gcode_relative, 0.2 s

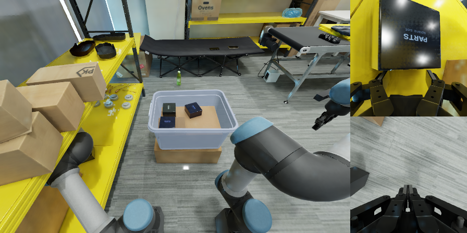R 334 -589 703, 0 0 -100, 43 -90 0, 1. L 406 865 275, -30 -46 -83, -79 -36 49, 60. Camera -120 77 1240, 69 3 -72, 2 -100 -2

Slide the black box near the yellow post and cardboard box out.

T1 G91 G1 X0.0 Y0.0 Z0.0 A0.0 B0.0 C0.0 S0.0
T2 G91 G1 X12.2 Y-26.0 Z0.1 A-3.5 B0.4 C1.5 S50.9
